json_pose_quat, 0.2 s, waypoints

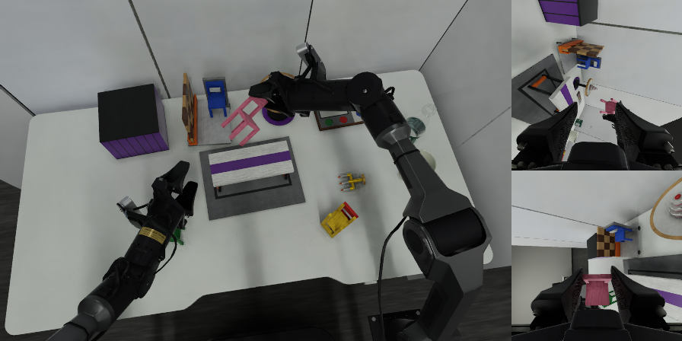R 505 -47 268, 40 79 -47, -2 -50 -86, 46. L 364 126 210, 87 -43 -22, 26 5 96, 65. Camera 109 12 860, 36 -4 -93, -12 -99 0
{"right": {"position": [0.505, -0.047, 0.268], "rotation": [0.486, -0.850, 0.111, -0.169], "gripper": 0.046}, "left": {"position": [0.364, 0.126, 0.210], "rotation": [0.556, 0.628, 0.463, 0.286], "gripper": 0.065}}

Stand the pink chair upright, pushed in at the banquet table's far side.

{"right": {"position": [0.535, -0.058, 0.250], "rotation": [0.348, -0.899, 0.077, -0.256], "gripper": 0.039}, "left": {"position": [0.354, 0.172, 0.190], "rotation": [0.426, 0.708, 0.475, 0.304]}}
